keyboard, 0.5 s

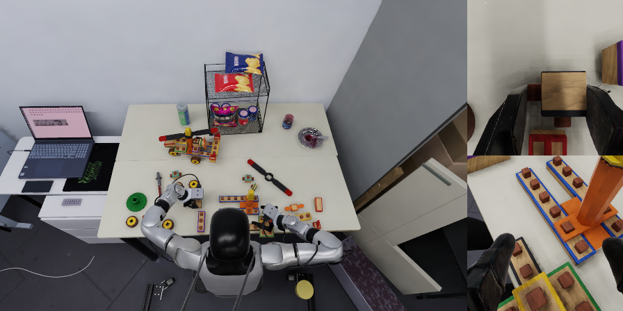R 133 1081 363, -72 57 40, 48 0 87, 70. L -153 1146 445, 50 87 1, 0 1 -100, 42. Camera 1169, 1 85 53, 100 -2 0

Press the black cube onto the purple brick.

L> d4 r31 s7 k1 l1 x42
